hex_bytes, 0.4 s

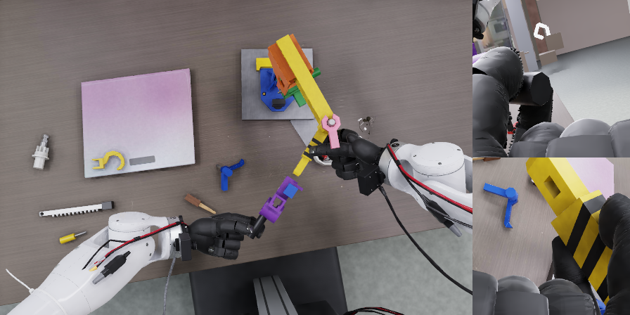R 143 944 86, -94 0 33, -1 -100 -3, 24, tips 11 -124 195, 14 -160 190, -3 -123 118, 10 -123 107, 23 -120 99. L 33 949 -62, 78 -55 29, 62 69 -38, 13, tips -15 129 193, -17 151 191, -27 122 116, -12 121 111, 6 120 104. Camera 1167, 0 100 8, 100 0 0

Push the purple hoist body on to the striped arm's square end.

800800800800800800FFF8008008008008008008008008008008008008008008007EE80F80C80D7EF80AFFF800800800800800800800800800800800800800800800
